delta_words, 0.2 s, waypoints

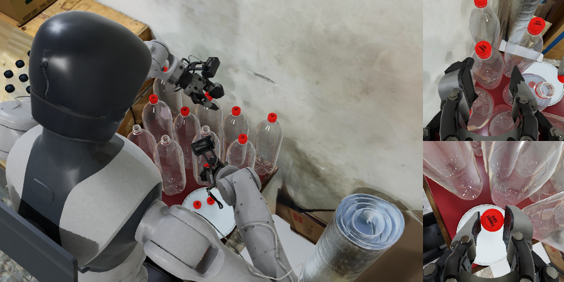R -12 1109 659, -36 67 65, 87 -1 50, 29. L 19 990 835, 82 52 -26, -30 0 -95, 43. Camera 1356, 0 82 57, 100 0 0

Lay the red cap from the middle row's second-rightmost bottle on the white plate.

R left 5 down 34 near 18 tipnear 1 close 29 L right 10 down 4 away 7 cw 2 tipright 1 open 1
